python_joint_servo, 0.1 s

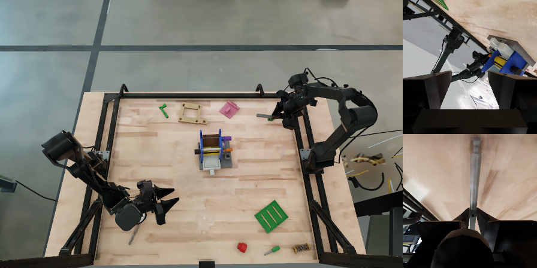R joints -79 96 45 -35 -31 100, 245 -323 36, -2 51 -86, -100 -4 0, 12. L joints -47 99 30 39 -65 -64, -136 122 120, 35 -92 -20, 71 40 -58, 51. Camera -302 28 1027, 42 -1 -91, 0 -100 1
right.servo_j([-1.386, 1.670, 0.786, -0.609, -0.533, 1.737])
right.gripper.move(0.012)
left.servo_j([-0.815, 1.733, 0.529, 0.678, -1.133, -1.112])
left.gripper.move(0.051)

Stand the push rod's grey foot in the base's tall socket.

right.servo_j([-1.386, 1.657, 0.796, -0.631, -0.533, 1.737])
right.gripper.move(0.000)
left.gripper.move(0.052)
